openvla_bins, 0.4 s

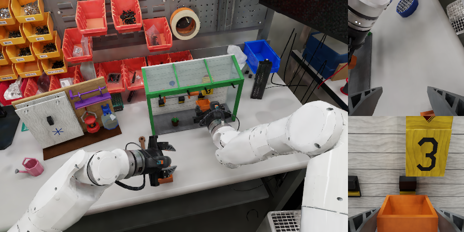R 128 -37 984, -19 -51 84, 98 -17 11, 55. L -5 140 786, 63 8 78, 3 99 -13, 46. Camera 774, -3 -69 -73

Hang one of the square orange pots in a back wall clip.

128 127 128 128 128 128 43 101 134 126 75 139 110 168
